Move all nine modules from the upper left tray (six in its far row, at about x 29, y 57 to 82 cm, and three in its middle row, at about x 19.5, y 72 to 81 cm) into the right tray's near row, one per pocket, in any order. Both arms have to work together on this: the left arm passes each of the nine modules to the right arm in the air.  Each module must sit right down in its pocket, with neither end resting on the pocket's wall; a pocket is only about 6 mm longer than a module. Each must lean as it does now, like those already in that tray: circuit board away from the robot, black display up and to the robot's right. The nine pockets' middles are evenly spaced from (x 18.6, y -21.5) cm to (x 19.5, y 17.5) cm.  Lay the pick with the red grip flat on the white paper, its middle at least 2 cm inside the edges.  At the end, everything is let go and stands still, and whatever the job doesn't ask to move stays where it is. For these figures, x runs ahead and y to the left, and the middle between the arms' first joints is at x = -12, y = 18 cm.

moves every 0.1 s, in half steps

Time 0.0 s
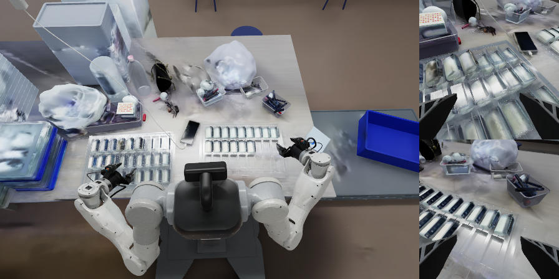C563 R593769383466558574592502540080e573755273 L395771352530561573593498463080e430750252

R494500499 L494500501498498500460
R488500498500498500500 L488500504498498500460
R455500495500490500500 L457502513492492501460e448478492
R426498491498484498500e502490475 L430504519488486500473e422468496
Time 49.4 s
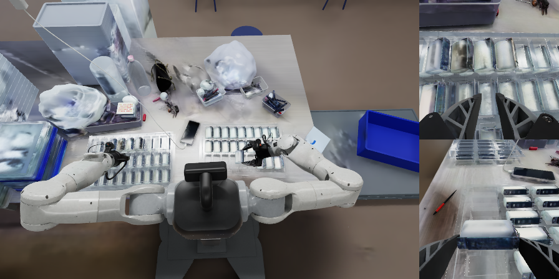C563 R543785370422563504505499600072e615702305 L380778369508584553600491499019e380664284

R614542493497494496490 L388530493500488502500
R594542494497496496490 L408530492500490500500
R556530496 L445520496500494500500
R529520494 L471512498
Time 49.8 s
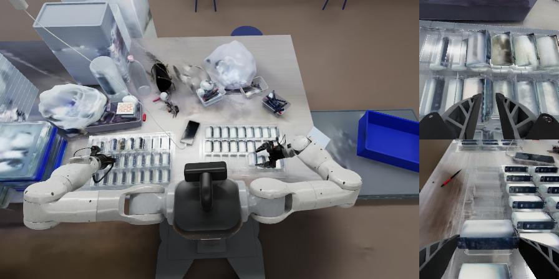C563 R559791369423564502502499600072e615703305 L363782368504585553600492505019e379668285

R511510494 L494506501
R505508495
R501504496
R503504495
R503504495
R503504495
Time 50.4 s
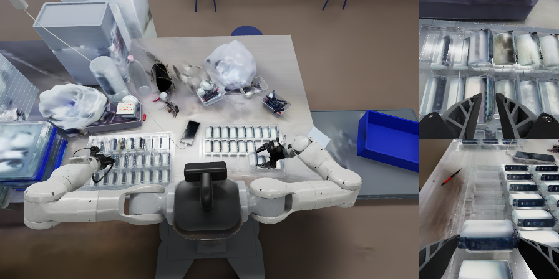C563 R560792369423564502502499600072e615703305 L363783368505585553600492505019e378669285

R503504495
R504502497
hold
hold
R502502500 L500502502
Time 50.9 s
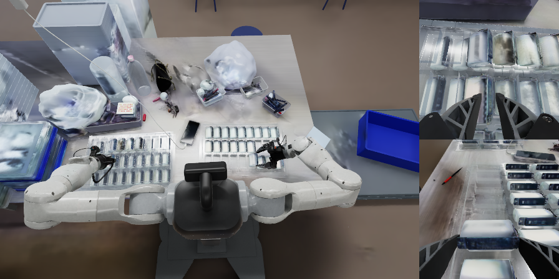C563 R560792369423564502502500600072e615703305 L363783368505585553600491505019e378669285

R502504500 L500506502
R500512500 L500516502
R500520500 L500526502
R498528500 L500526502
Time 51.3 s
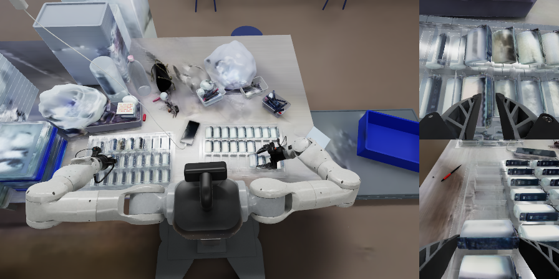C563 R561795369423564502502500600072e614704306 L364787368505585553600491504019e377671286

R496530501 L500522502
R494528501 L498516500
R494524501 L498514500
R494516501 L498510500
